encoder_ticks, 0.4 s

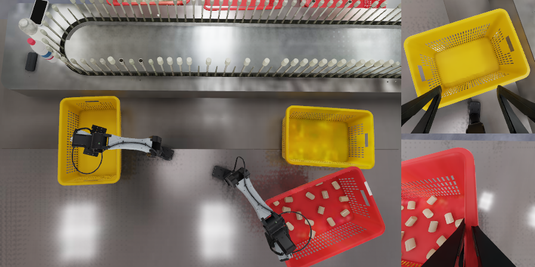R joints -127 83 101 -68 -2 17, -214 -524 335, -36 -53 -77, -64 74 -21, 9. L joints 106 77 99 -84 6 10, -59 507 320, -3 48 -88, 100 7 1, 98. Camera -1 -17 1532, 13 2 -99, 33 -94 2
601,2998,3199,1275,2030,2238,9,3254,2920,3173,1093,2116,2165,98

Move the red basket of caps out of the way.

554,2992,3011,1473,2020,2208,0,3254,2920,3173,1093,2116,2165,98
